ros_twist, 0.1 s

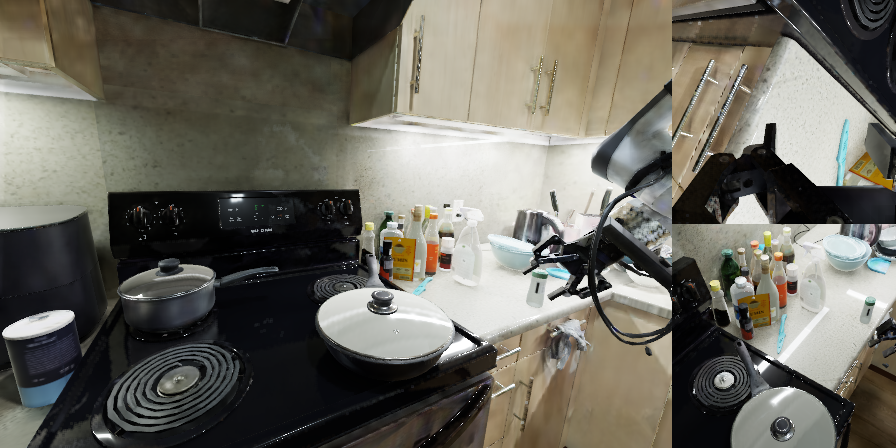R 485 -189 121, 53 39 -75, 62 42 66, 67. Camera 165 467 365, 89 -42 -20, -42 -91 2

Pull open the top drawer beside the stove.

twist: {linear: {x: -0.007, y: -0.090, z: -0.106}, angular: {x: 0.28, y: -0.27, z: -0.20}}
gripper: {position: 0.066}
